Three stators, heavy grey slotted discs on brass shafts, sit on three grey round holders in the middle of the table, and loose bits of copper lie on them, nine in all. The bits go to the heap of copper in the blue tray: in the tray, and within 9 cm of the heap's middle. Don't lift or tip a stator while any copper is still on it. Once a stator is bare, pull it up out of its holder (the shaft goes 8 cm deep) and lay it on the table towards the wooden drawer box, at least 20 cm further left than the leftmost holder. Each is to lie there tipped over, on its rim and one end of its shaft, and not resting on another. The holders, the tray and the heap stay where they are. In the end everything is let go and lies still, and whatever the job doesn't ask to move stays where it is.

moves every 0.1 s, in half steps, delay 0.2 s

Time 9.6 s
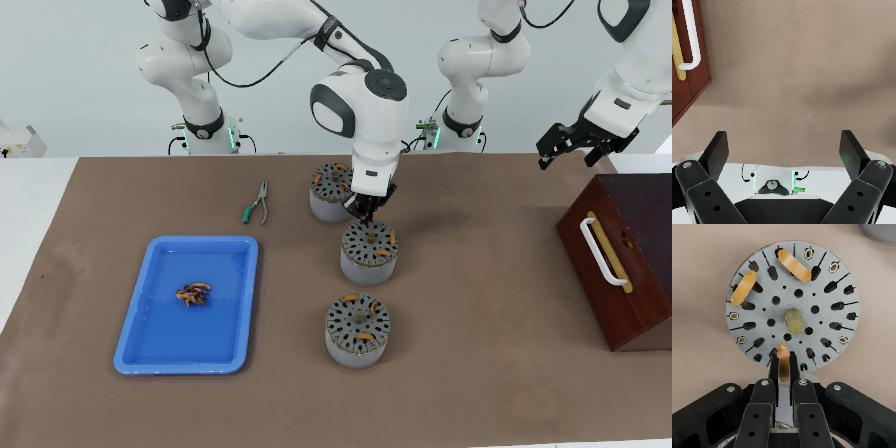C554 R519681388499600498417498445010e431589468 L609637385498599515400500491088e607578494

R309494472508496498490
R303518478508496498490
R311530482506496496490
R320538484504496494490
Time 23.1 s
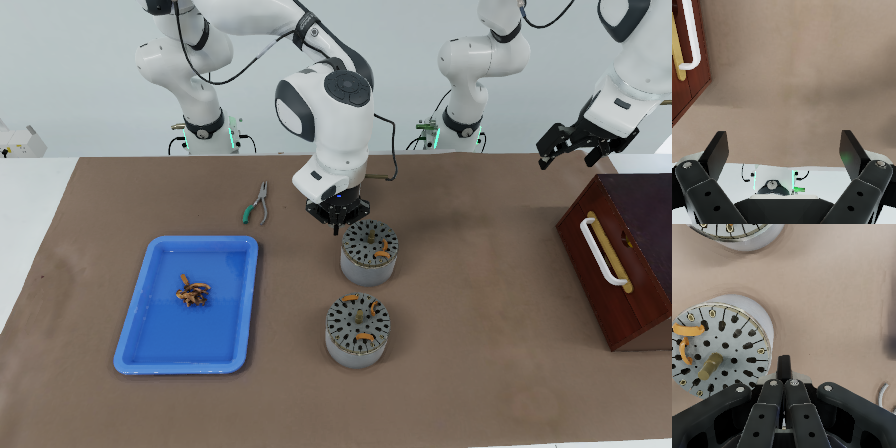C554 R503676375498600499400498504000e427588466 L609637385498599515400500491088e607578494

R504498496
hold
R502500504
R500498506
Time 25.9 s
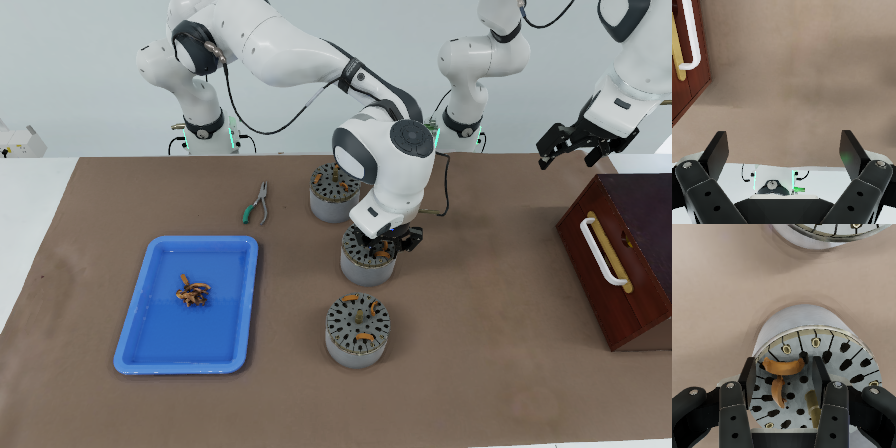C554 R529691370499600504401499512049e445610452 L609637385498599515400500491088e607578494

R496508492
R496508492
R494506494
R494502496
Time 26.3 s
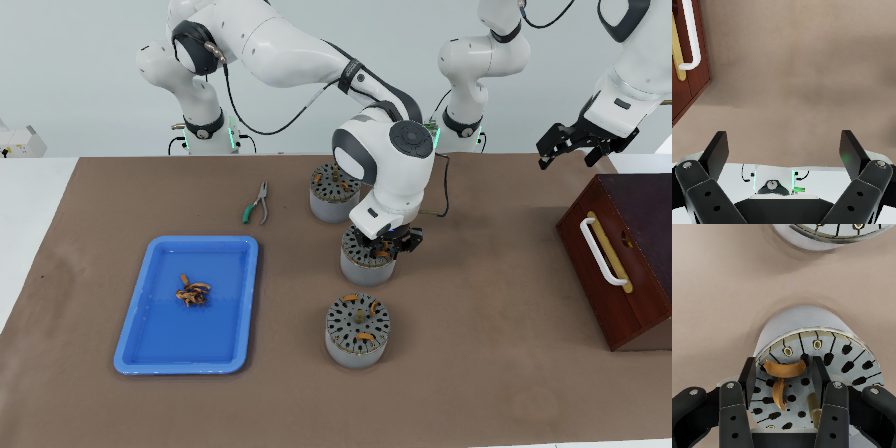C554 R529692370500600503401500512049e445610452 L609637385498599515400500491088e607578494

R494500500
R494500502
R494500504
R494500504
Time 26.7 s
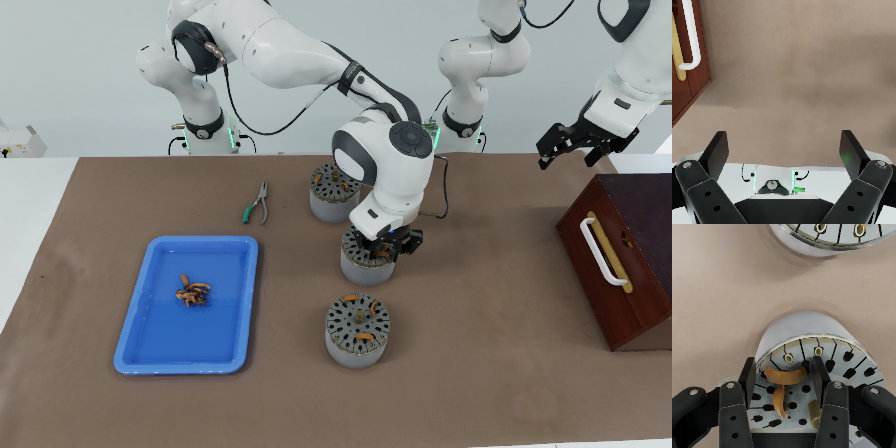C554 R529692369500600501401500512049e445610452 L609637385498599515400500491088e607578494

R496500504
R498498502
R498498502
R498498502502500500460
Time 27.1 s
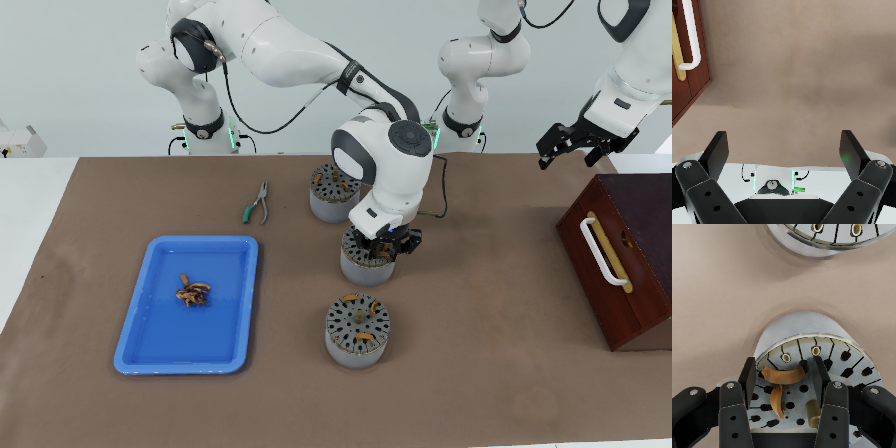C554 R529692369499600501401499512049e444609453 L609637385498599515400500491088e607578494

R498498502502500500460
R500498502502500500460
R500502504502500502466
R500502504502498502466
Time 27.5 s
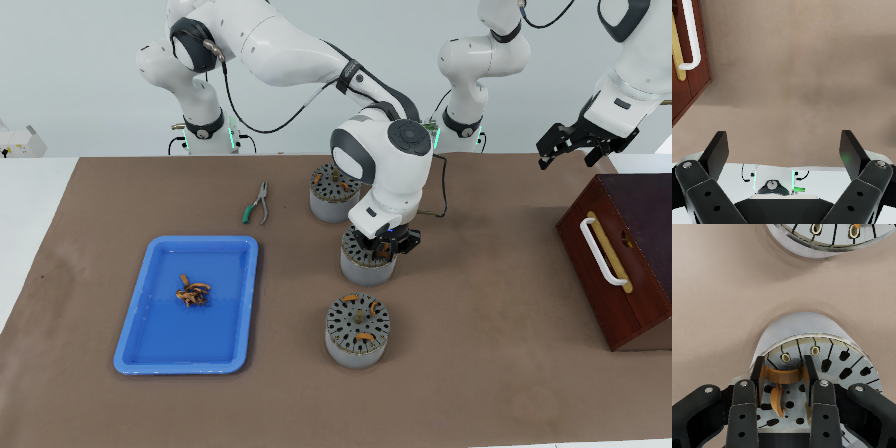C554 R528692369500600501401500512034e444609453 L609637385498599515400500491088e607578494

R500502504502498502466
R502502504
hold
hold
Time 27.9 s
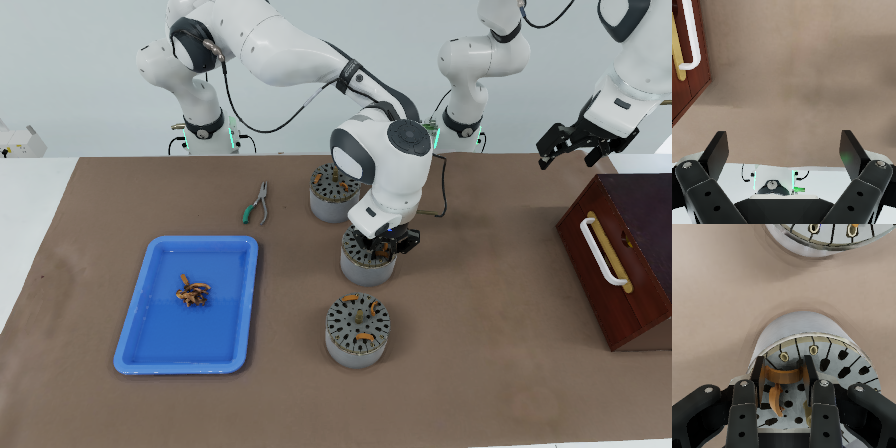C554 R528692369499600501401499512034e444609453 L609637385498599515400500491088e607578494

hold
R502502498
R502502498
R502482496
R504464496
R500422494
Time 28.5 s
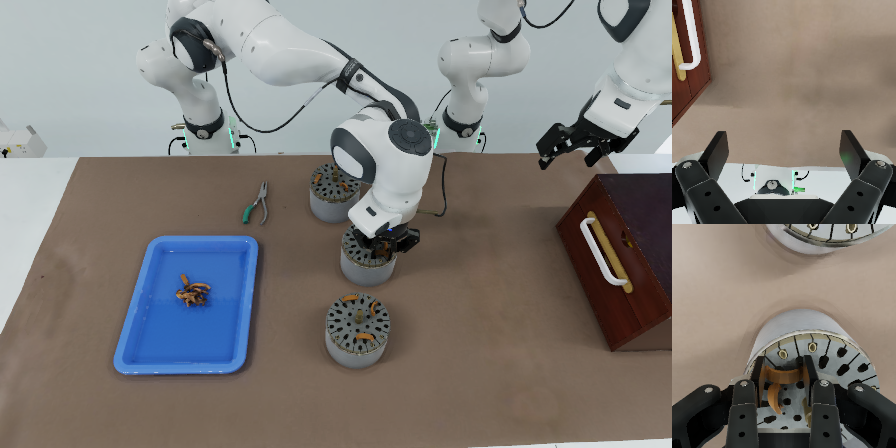C554 R528692370499600502401498511034e444609453 L609637385498599515400500491088e607578494

R500384490
R448384490
R398398490
R348438494
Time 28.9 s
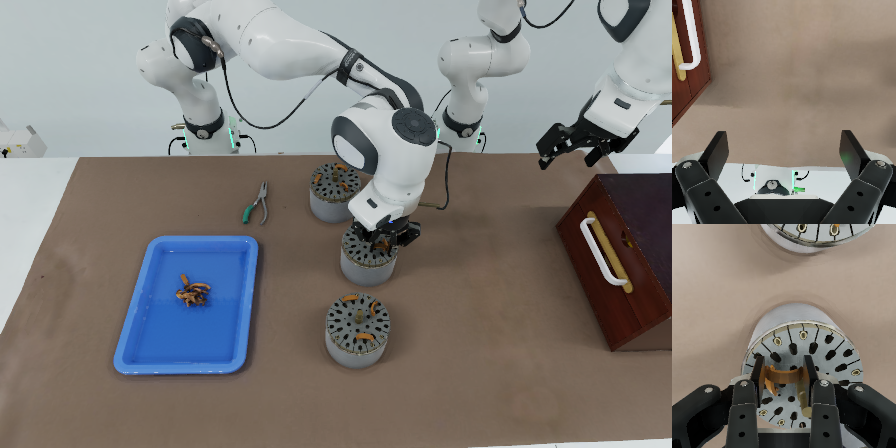C554 R527684370497600503401497512034e443607453 L609637385498599515400500491088e607578494

R316472502
R305502510
R307518518498500492490
R311530522498500492490
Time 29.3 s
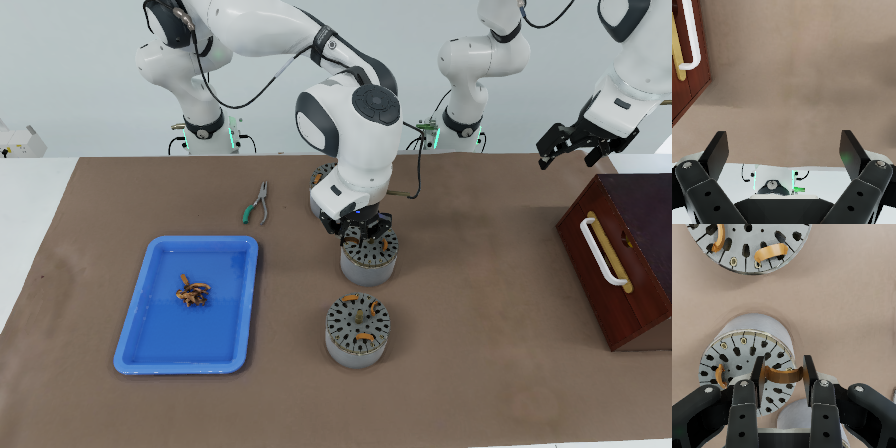C554 R507675366496600502401496511034e433597457 L609637385498599515400500491088e607578494

R315536522498502492490
R319538520496502490490
R323540517496502490490
R323540513494500490490
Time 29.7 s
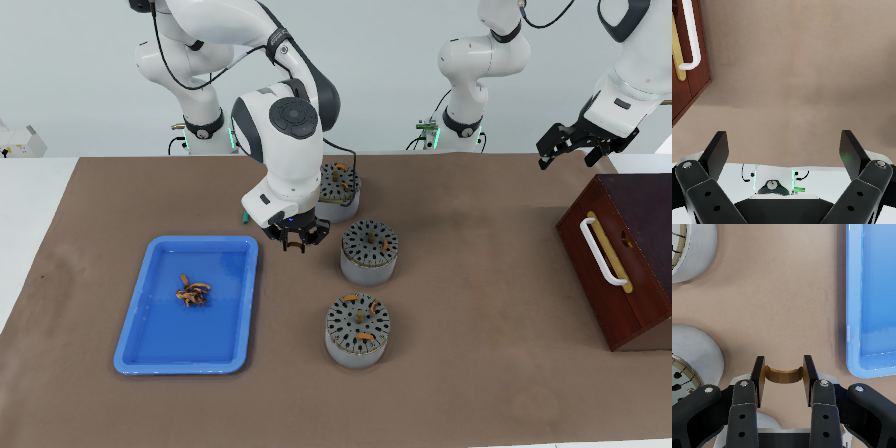C554 R478681366495600503401494511034e421587465 L609637385498599515400500491088e607578494

R325538511494502490490
R333536509494502490490
R340534507494502490490
R368546504494502490490
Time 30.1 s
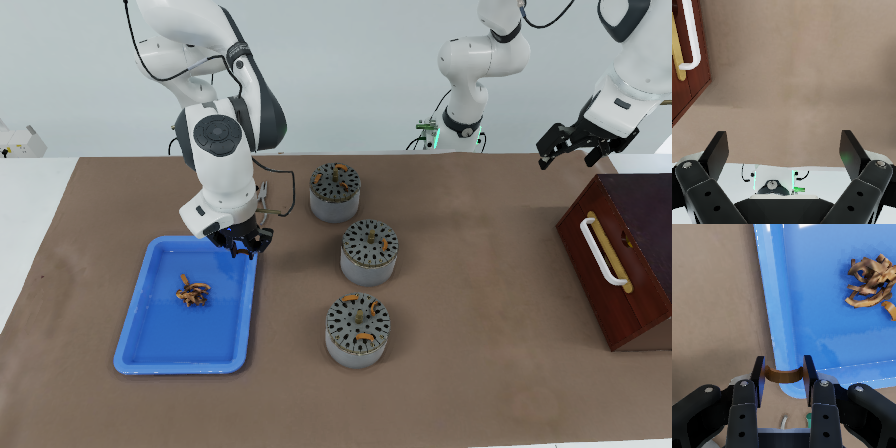C554 R450689367495600504401494510034e413582470 L609637385498599515400500491088e607578494

R394560502492502490490
R438572499492502490490
R472578497492502490490
R494572492492502492490
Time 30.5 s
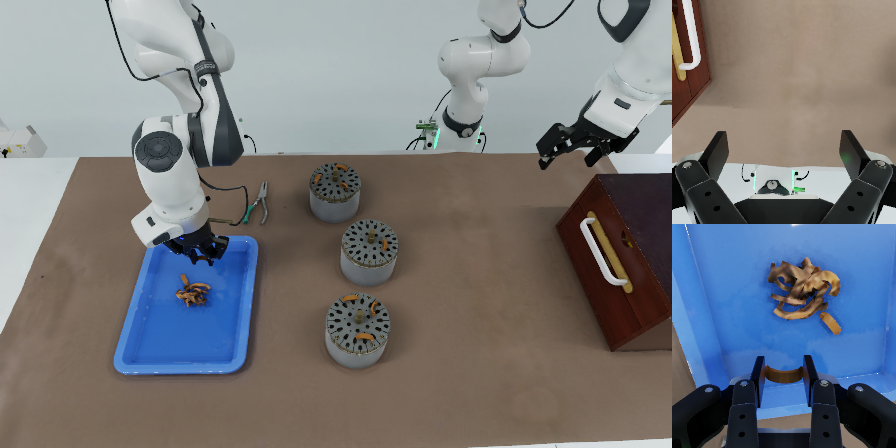C554 R428699369495600504401495510034e409581471 L609637385498599515400500491088e607578494

R503566486494502492490
R503550482494502492490
R503534480494502494490
R503516478492502494490
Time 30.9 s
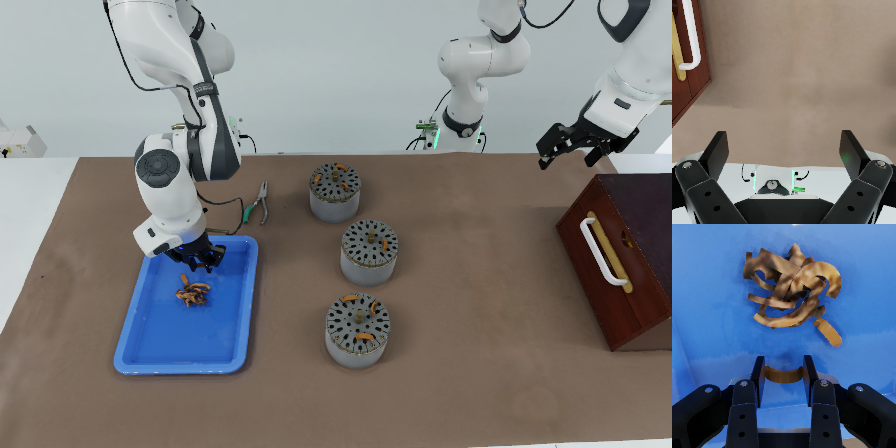C554 R425711371496600504401496510034e409583468 L609637385498599515400500491088e607578494

R503502478492502494490
R503494480492502494490
R503492480492504494490
R503492480492504494490
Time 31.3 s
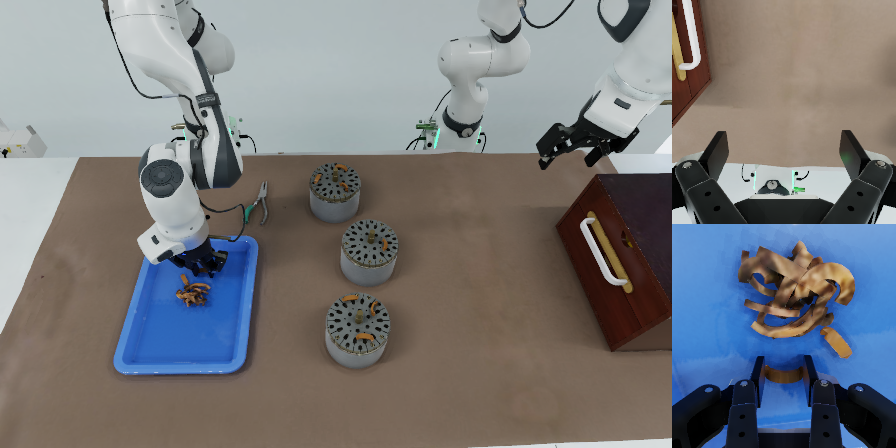C554 R426715371496600504401496510034e409584466 L609637385498599515400500491088e607578494

R503492480492504494490
R501492486494502494490
R498494492
R498496496
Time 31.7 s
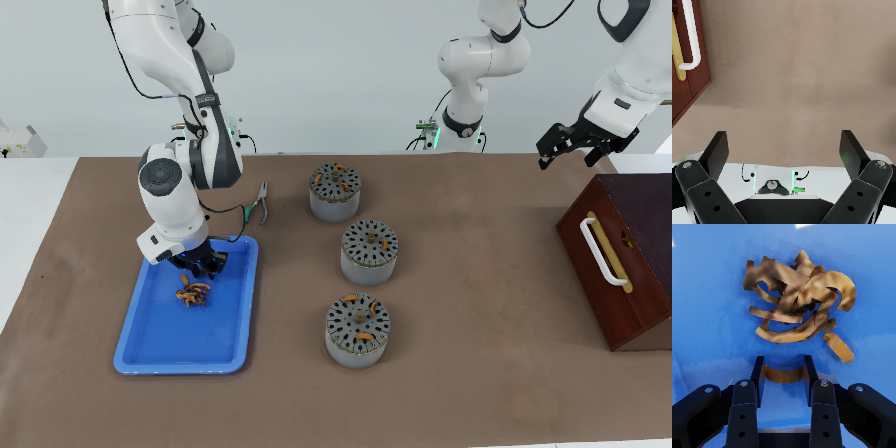C554 R426714369498600502401498511034e409584466 L609637385498599515400500491088e607578494

hold
hold
R502498502
hold
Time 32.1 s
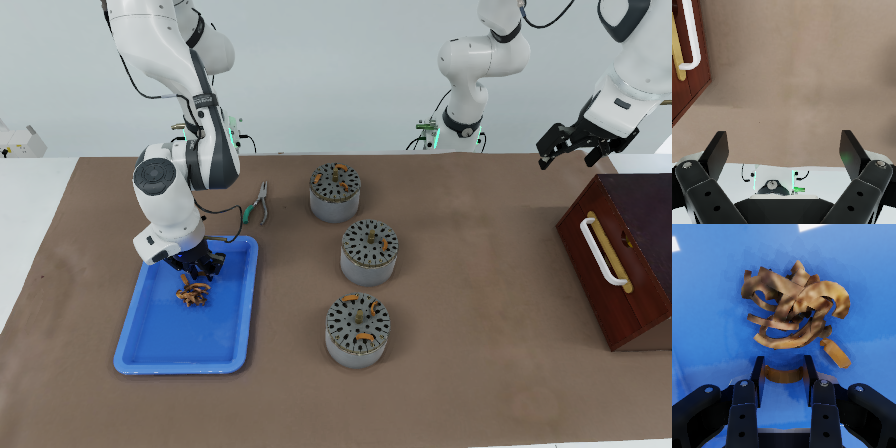C554 R426714368500600501401499511034e409584466 L609637385498599515400500491088e607578494

hold
hold
hold
hold
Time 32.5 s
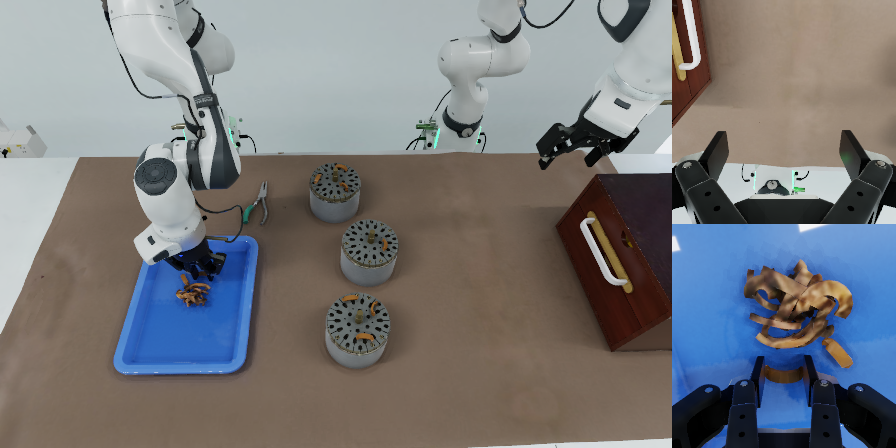C554 R426714368500600501401500511034e409584466 L609637385498599515400500491088e607578494

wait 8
R500500502502500500514
R500498502500500500513
R500480502500500500513
R500460502500500500510
R506420502502498500500
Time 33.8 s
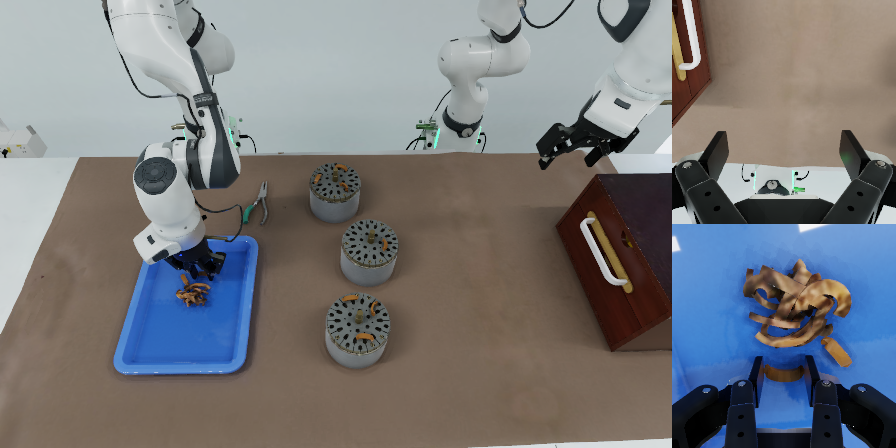C554 R426714368500600501401500511042e409584466 L609637385498599515400500491088e607578494

R512388503502496500500
R554370502502486500500
R596368502502476500500
R638388506502466500500
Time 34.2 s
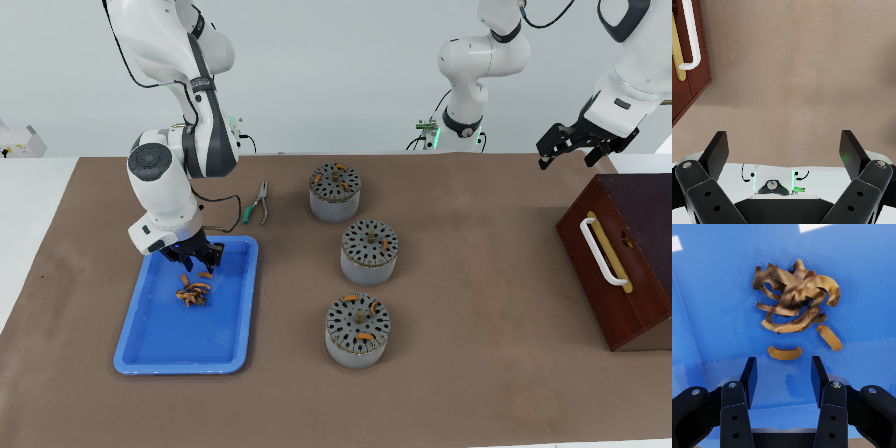C554 R427704368500600501400500509047e409581471 L609637385498599515400500491088e607578494

R664410505502460502500
R670428501502456502500
R668438497502452502500
R667448491502452504500
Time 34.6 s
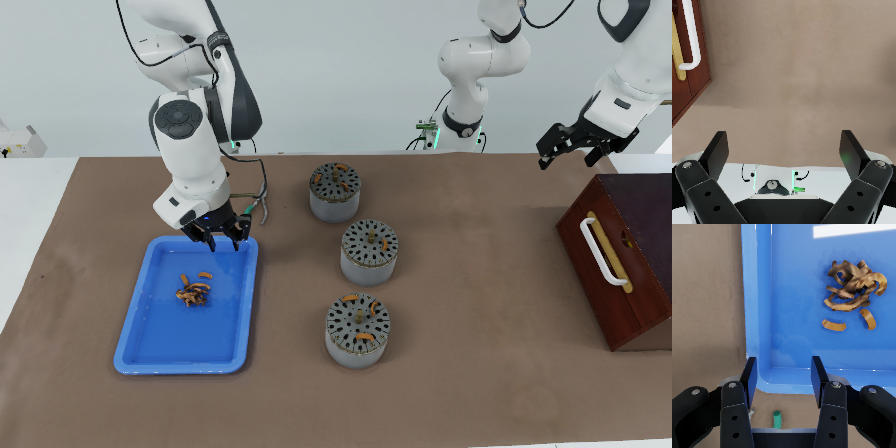C554 R447685371501600500400501492047e410579478 L609637385498599515400500491088e607578494

R669456485502452504500
R665474479502456504500
R659486475502460506500
R635500472502470508500
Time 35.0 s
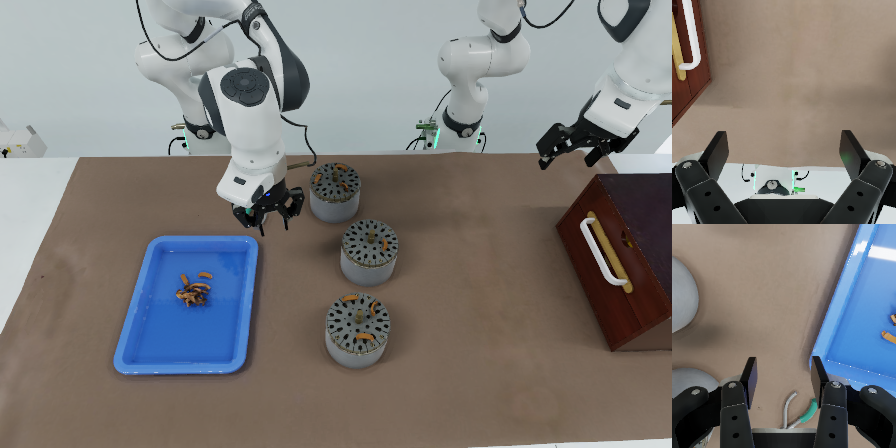C554 R474674375502600500405502468047e415580477 L609637385498599515400500491088e607578494

R613506469502478508500
R581512467502486506500
R559512466500490506500
R531512467500496506500
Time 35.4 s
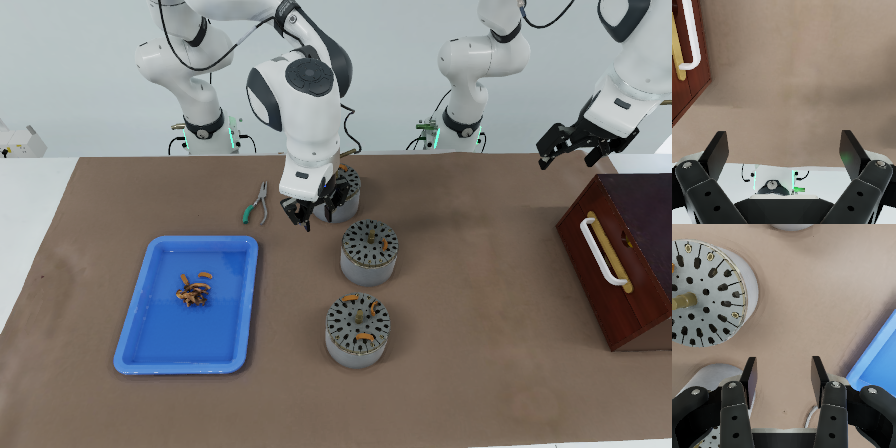C554 R495672377502600501412502452047e422584471 L609637385498599515400500491088e607578494

R513510471500498506500
R503510474500500506500
R499510476498500506500
R499510476498500506500
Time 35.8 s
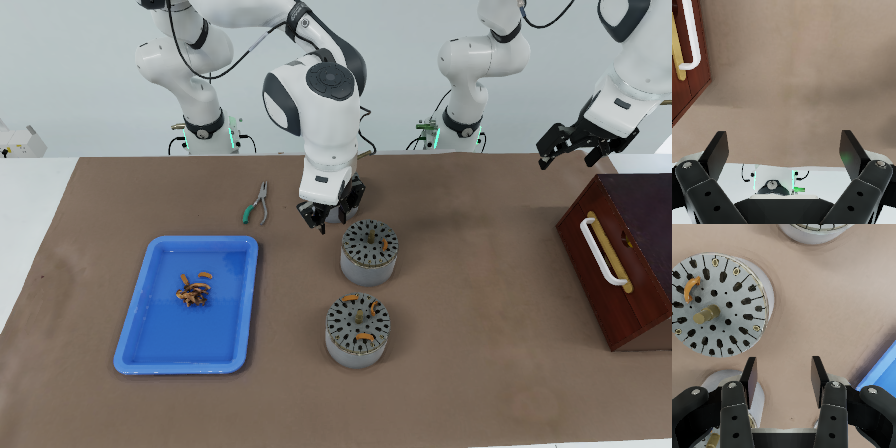C554 R501672375502600502414503450047e425586468 L609637385498599515400500491088e607578494

R497512478498500506500
R501512480
R503510486
R502506490
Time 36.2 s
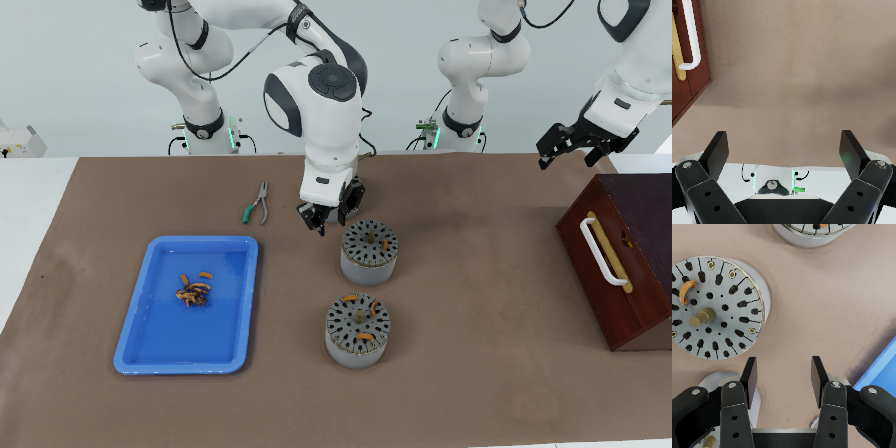C554 R500672374501600501414501449047e425587467 L609637385498599515400500491088e607578494

R500500496
R498496500
R496494504
R498496504
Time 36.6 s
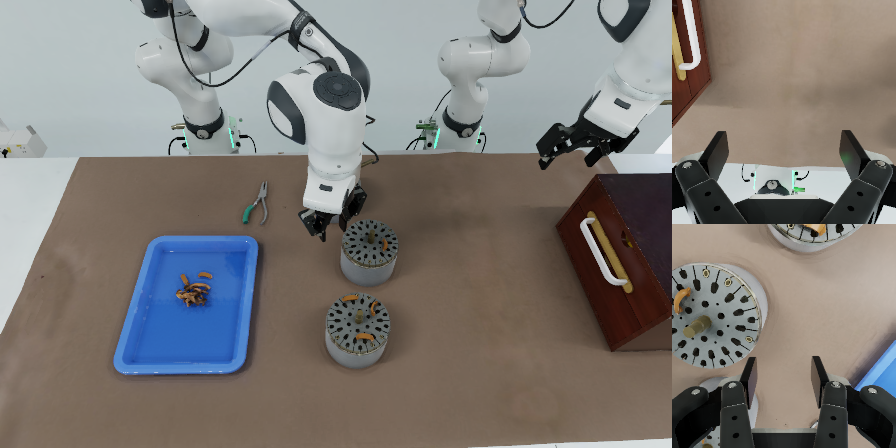C554 R501674372500600501414500449047e426589464 L609637385498599515400500491088e607578494

R498498504
R496498504
R496498504
R496498504
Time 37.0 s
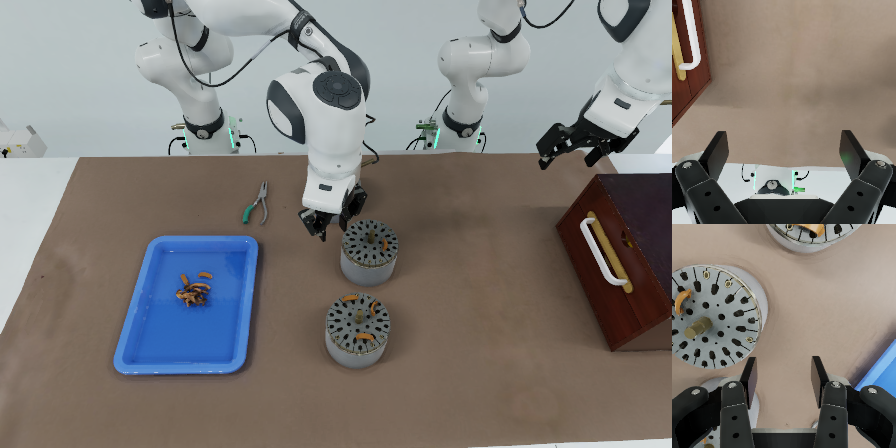C554 R501673372500600501414500450047e426589464 L609637385498599515400500491088e607578494

R496498504
R496498504
R496498504
R496498504
R496500504
R496502504
R496502504
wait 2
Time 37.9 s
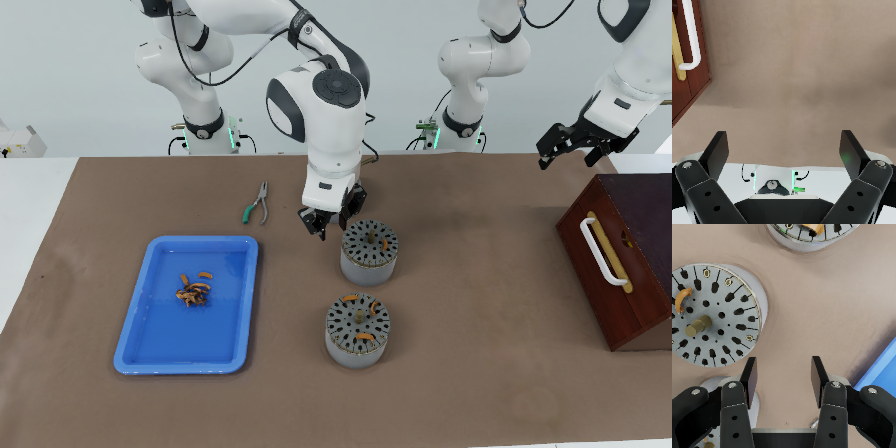C554 R501673372500600501414500450047e426589465 L609637385498599515400500491088e607578494

hold
hold
R502500496
R502500496
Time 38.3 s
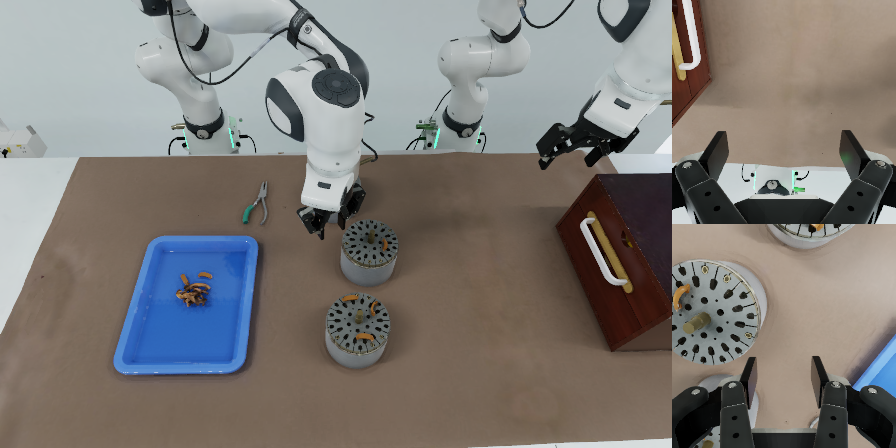C554 R500673373499600501414500450047e426588465 L609637385498599515400500491088e607578494

R524502499
R544504502
R586506508
R624508509
R648516506
R656522505
R630548497
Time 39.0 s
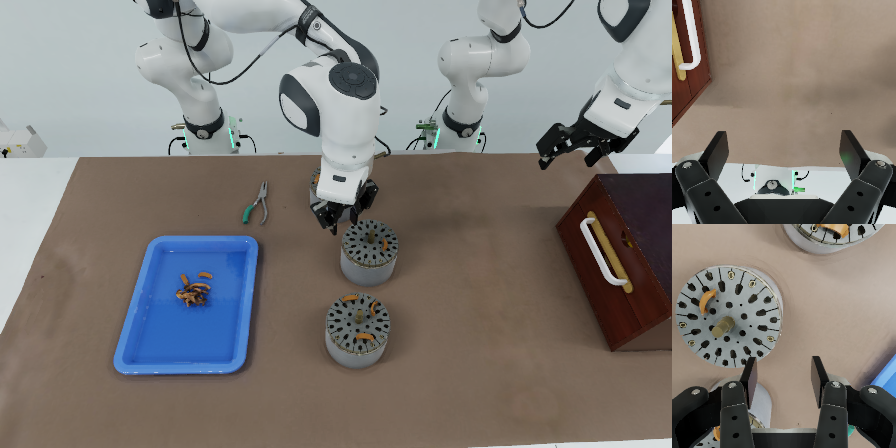C554 R509672376500600499414500450047e429590464 L609637385498599515400500491088e607578494

R604568490
R565582487
R539584486
R525572485
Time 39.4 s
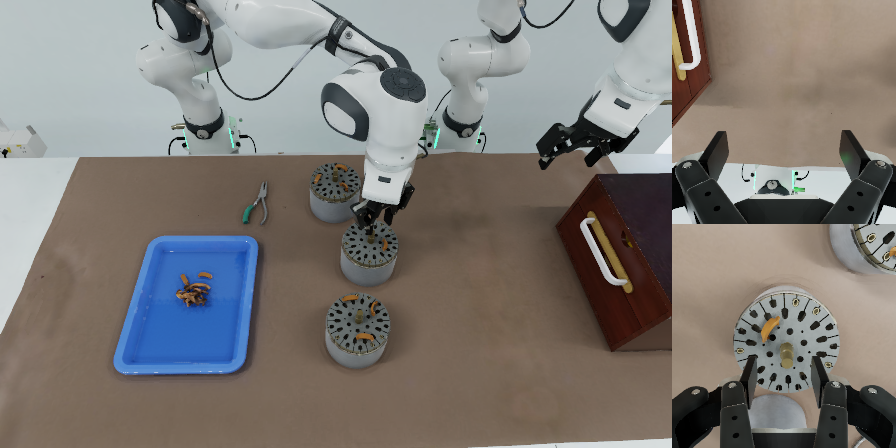C554 R526678378500600499414500449047e438597460 L609637385498599515400500491088e607578494

R521558487
R516544491
R514536493
R512526495
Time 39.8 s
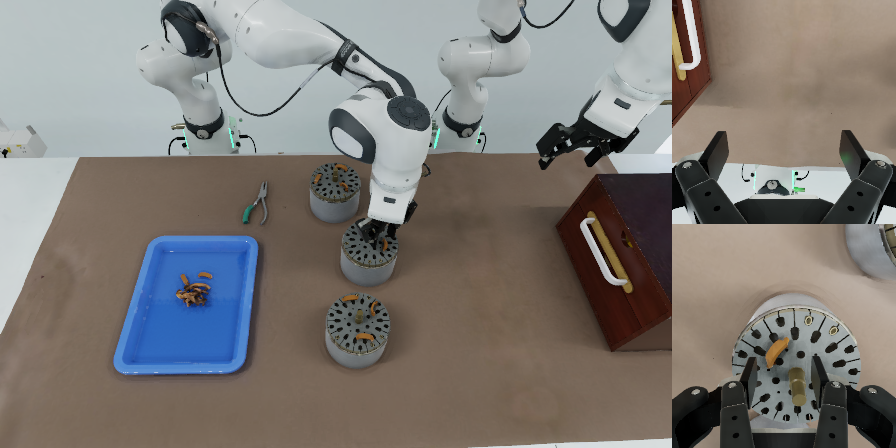C554 R529688377500600501414500449047e441602457 L609637385498599515400500491088e607578494

R510520494
R510516494
R510516494
R510514494
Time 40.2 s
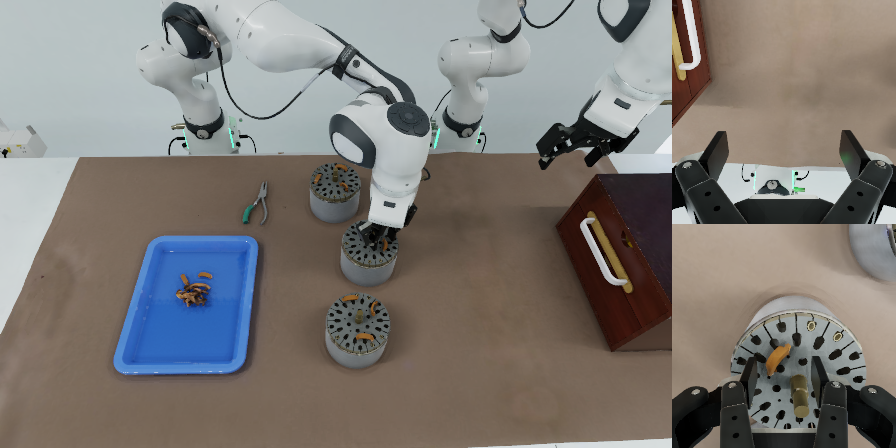C554 R529690377500600501414500449047e441603456 L609637385498599515400500491088e607578494

R508510496
R508504496
R506498496
R504496496
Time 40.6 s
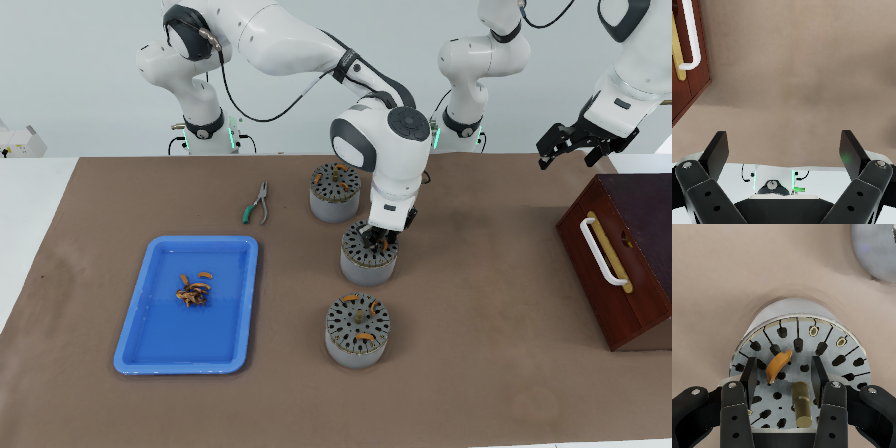C554 R529692377500600501414500450047e441604456 L609637385498599515400500491088e607578494

R502496496
hold
hold
hold
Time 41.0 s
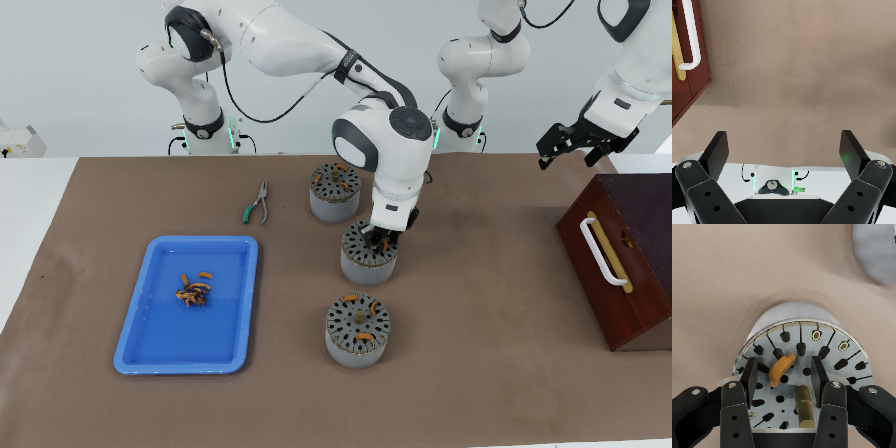C554 R530691376500600500414500450047e442604456 L609637385498599515400500491088e607578494

R498500504
R498500504
R498500504
hold
hold
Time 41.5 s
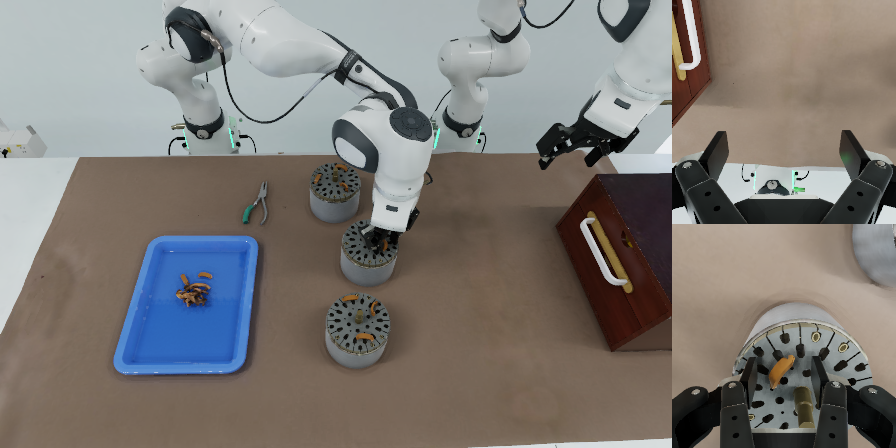C554 R530692376500600500414500450047e442604455 L609637385498599515400500491088e607578494

R498498502500500502460
R500498500500500500460
R500498500500500500460
R500500500500500500469
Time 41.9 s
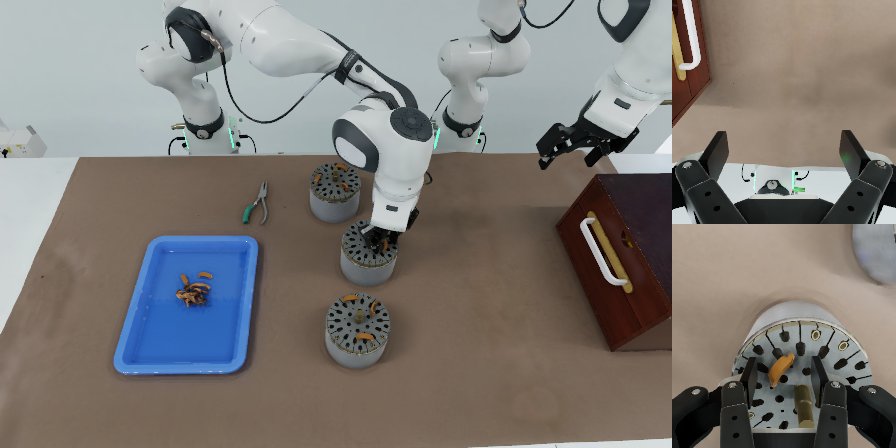C554 R530692376500600501414500450039e442604455 L609637385498599515400500491088e607578494

R500500500500500500486
R500500500500500500488
R500500500500500500488
R500500500500500500488
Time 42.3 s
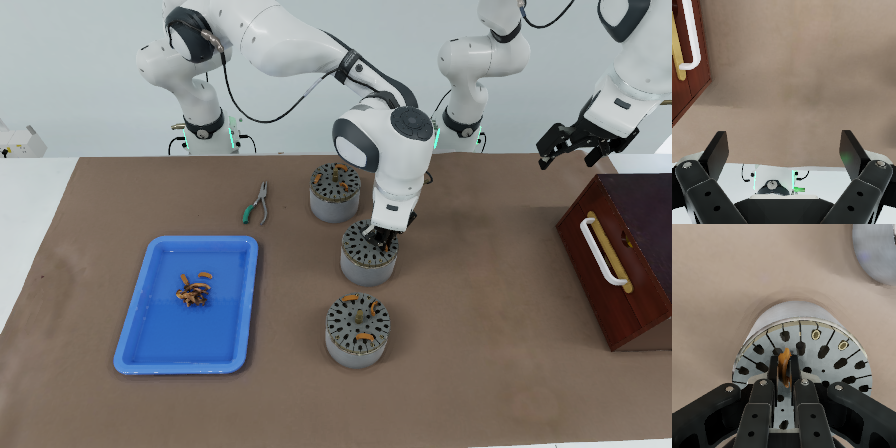C554 R530691376500600500414500450012e442604456 L609637385498599515400500491088e607578494

R500480500
R500458500
R490418500
R482384499
R426394495
R372416491
R324460487
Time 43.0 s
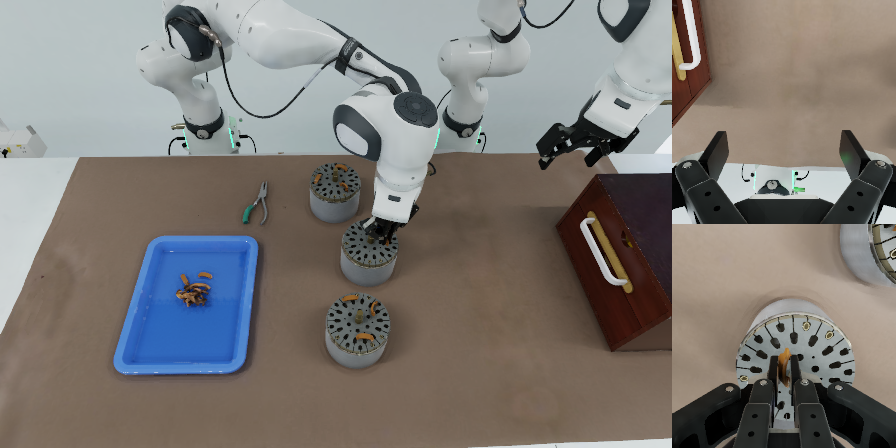C554 R529682375499600500413499450012e441603456 L609637385498599515400500491088e607578494

R296496493506498498490
R292526501504498496490
R298542507504498494490
R303552514502496494490
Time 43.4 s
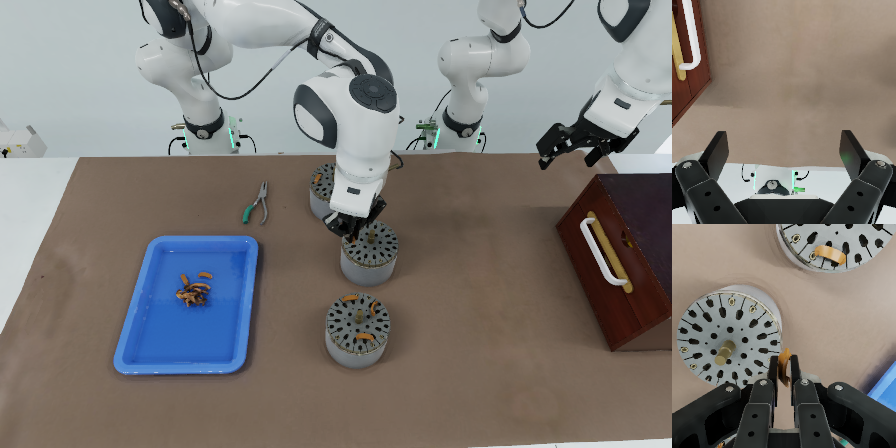C554 R507674369497600500413497451012e431594460 L609637385498599515400500491088e607578494

R309556516502496492490
R313556514500498492490
R315556512500498492490
R319554510498498492490
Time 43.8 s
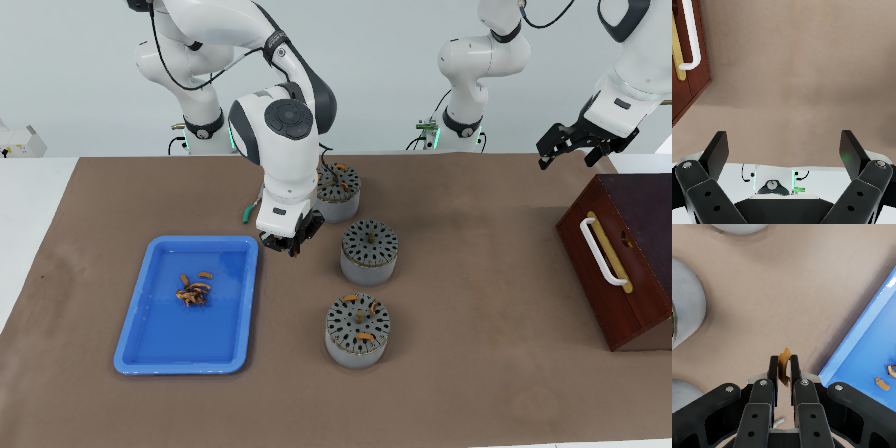C554 R477682365496600501413497450012e421587465 L609637385498599515400500491088e607578494

R325552509498498492490
R351562512498498492490
R375572513498498492490
R423584517498498492490
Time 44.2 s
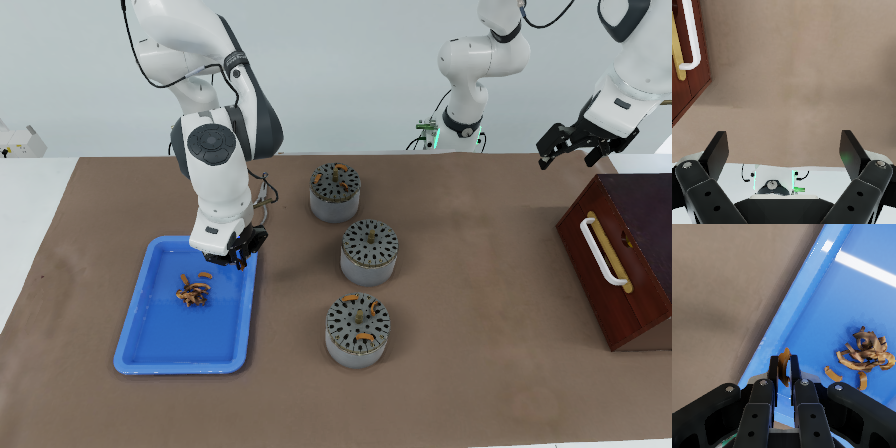C554 R449691362496600501413497450012e414584467 L609637385498599515400500491088e607578494

R459592518498498492490
R487588515498498492490
R501582512498498492490
R502564508498498492490
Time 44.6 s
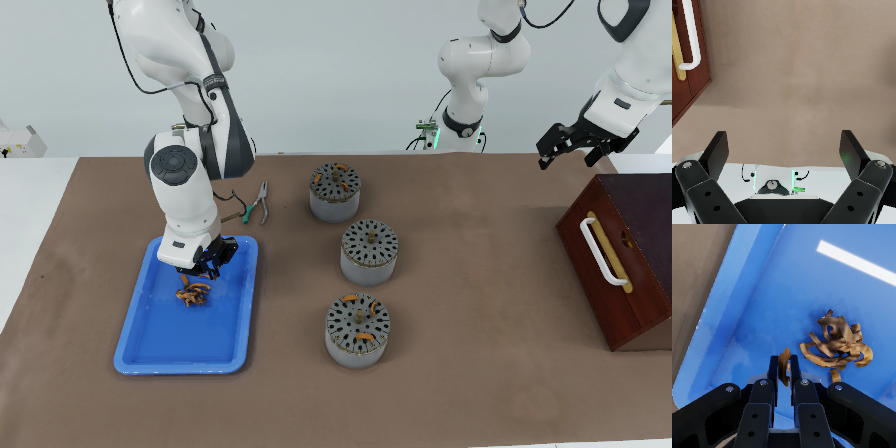C554 R435703363496600501413497450012e411584466 L609637385498599515400500491088e607578494

R502548506498498492490
R500526506498500492490
R500512506498500494490
R500504506498500494490
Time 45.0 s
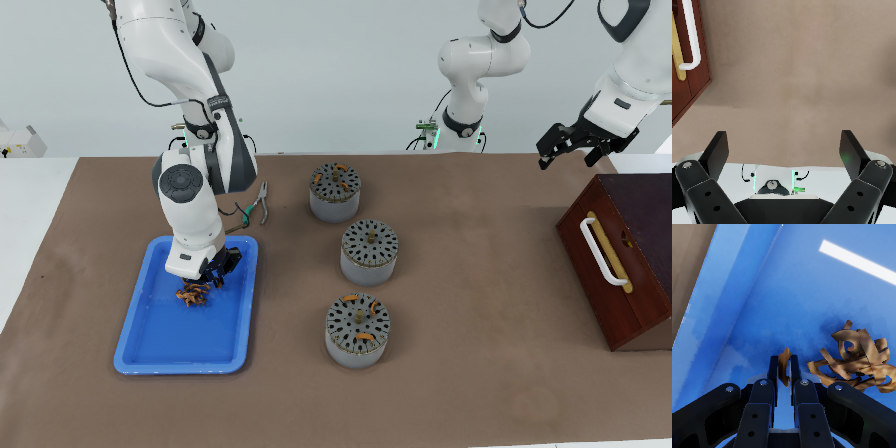C554 R435712363496600502413498450012e411587462 L609637385498599515400500491088e607578494

R500500506498500494490
R500500506498500494490
R500500506498500494490
R498502506498500494490
R496500506
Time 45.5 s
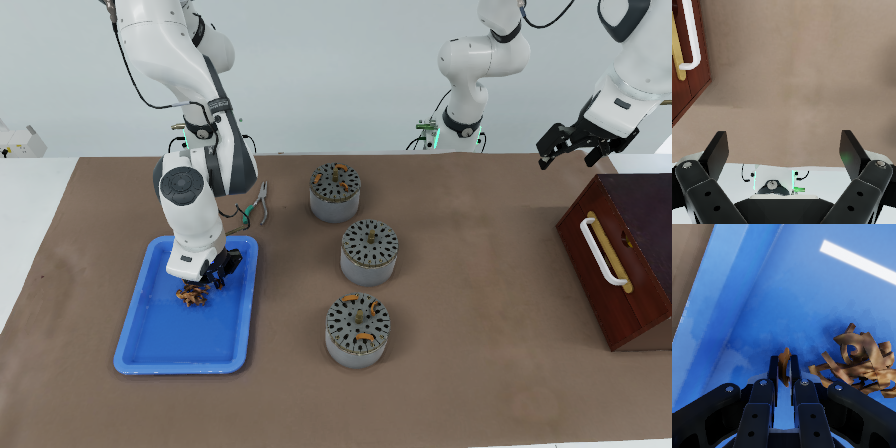C554 R436714363497600502413498450012e412587461 L609637385498599515400500491088e607578494

R496498508
R498496506
R502492506
R504492504
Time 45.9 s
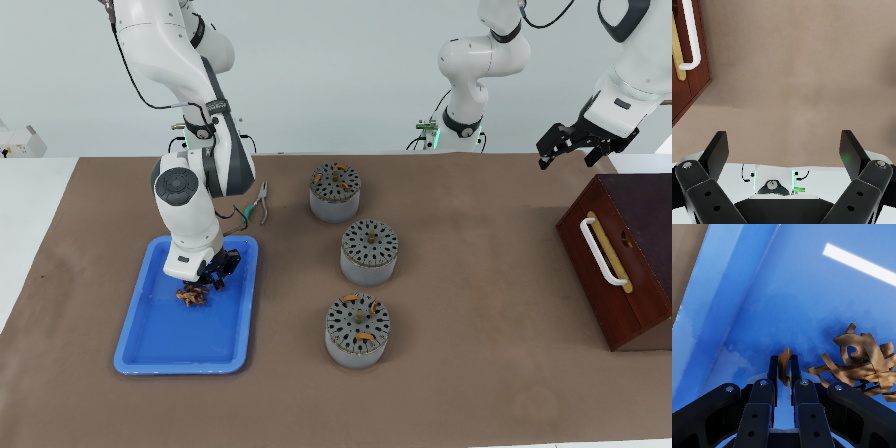C554 R435715363499600501413500450012e411587461 L609637385498599515400500491088e607578494

R504494504
R502496502
hold
hold
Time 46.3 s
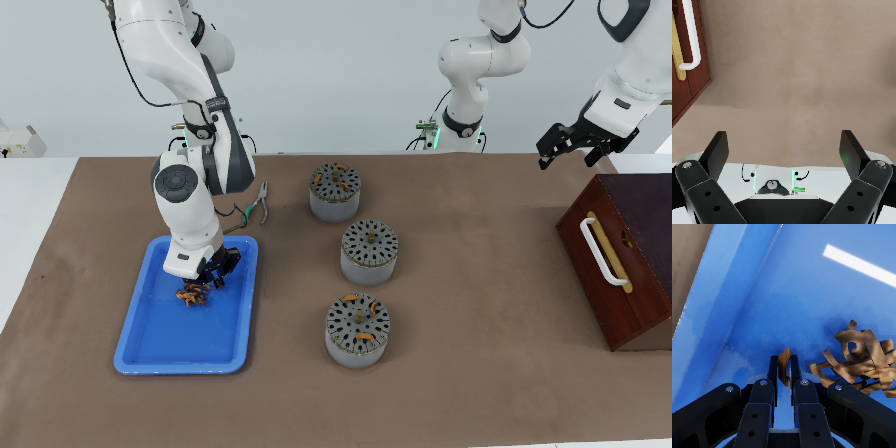C554 R435714364499600501413500450012e411586462 L609637385498599515400500491088e607578494

hold
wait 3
R500502500500500500514
R500502500500500500513
R500482500500500500513
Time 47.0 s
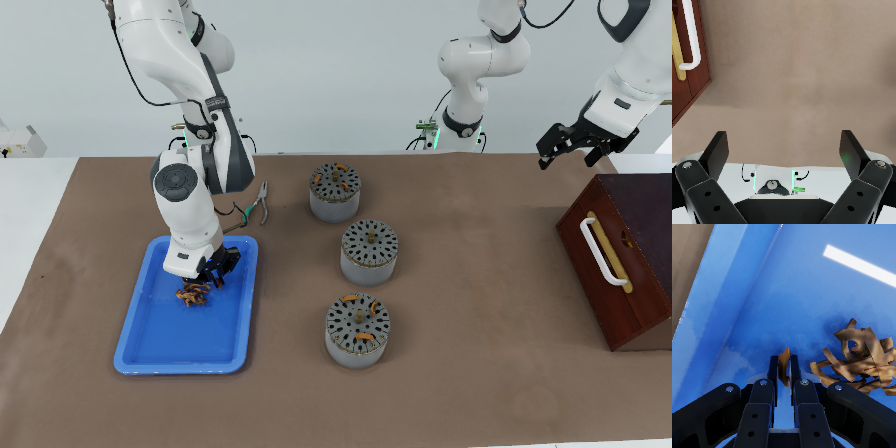C554 R435713364499600501413500450012e411586462 L609637385498599515400500491088e607578494

R500460500500500500506
R506418504
R513380513
R546362542500496500500
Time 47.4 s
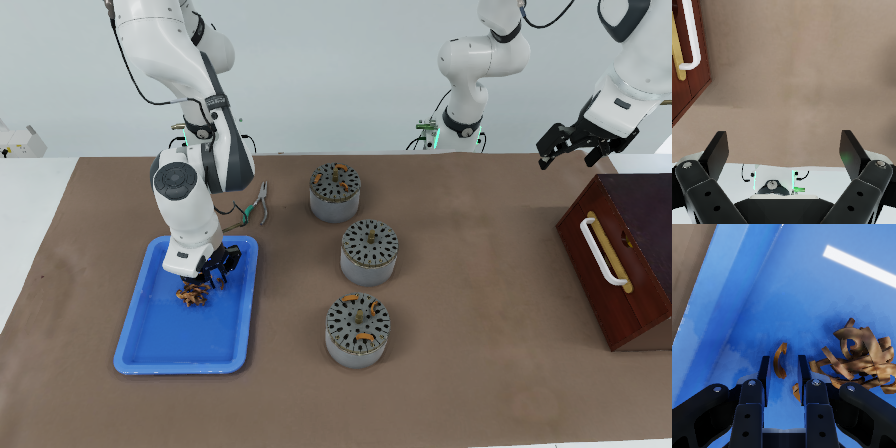C554 R435712364500600500413500450025e411585464 L609637385498599515400500491088e607578494

R577362573500494500500
R606384603500492500500
R621406623500492502500
R626424635500492502500
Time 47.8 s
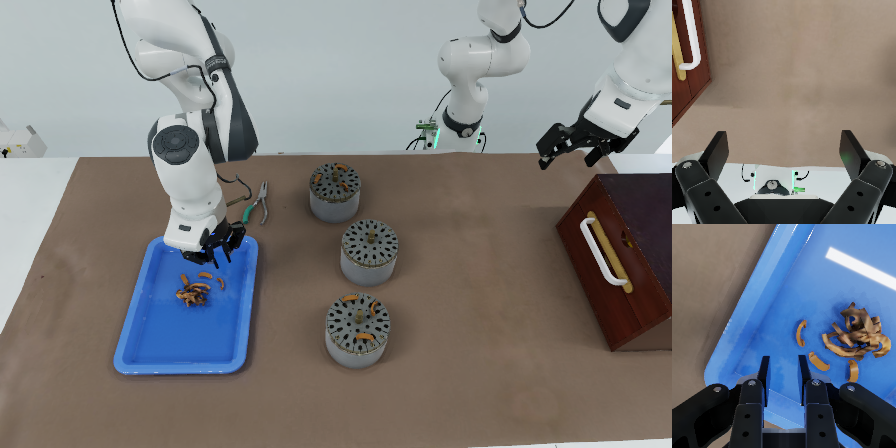C554 R440696367500600501415500448025e410581472 L609637385498599515400500491088e607578494

R624432637500492502500
R622438635500494502500
R620444633500494502500
R617454629500494500500
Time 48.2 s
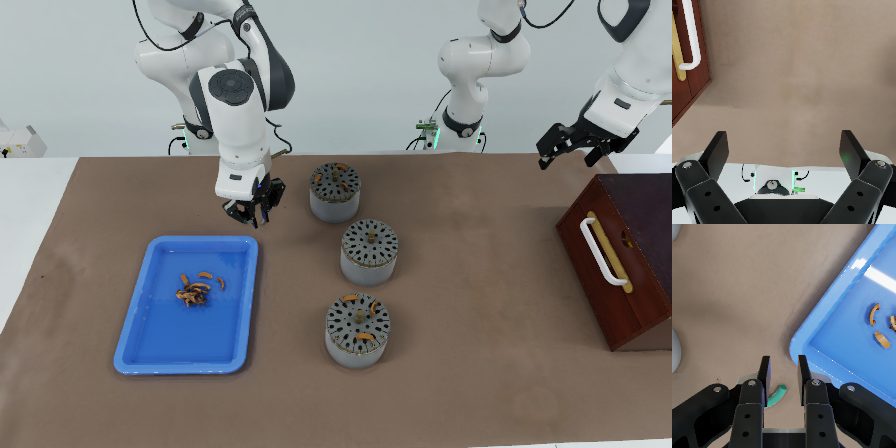C554 R463681388500600501419501442025e411576488 L609637385498599515400500491088e607578494

R613464623500496500500
R596476604498498500500
R580482587
R555488562500502500500
